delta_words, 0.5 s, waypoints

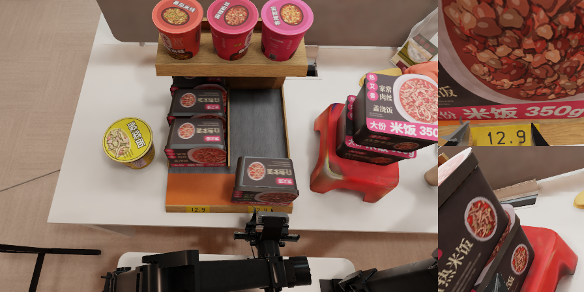R 553 600 274, -49 28 83, 80 51 30, 0. L 124 806 135, 0 42 91, 100 7 -4, 43. Camera 873, 0 92 39, 100 0 0

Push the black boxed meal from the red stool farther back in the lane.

R left 12 up 6 away 26 tipnear 7 ccw 3 tipleft 11 L left 1 up 7 away 54 tipaway 3 ccw 2 tipright 1 open 1
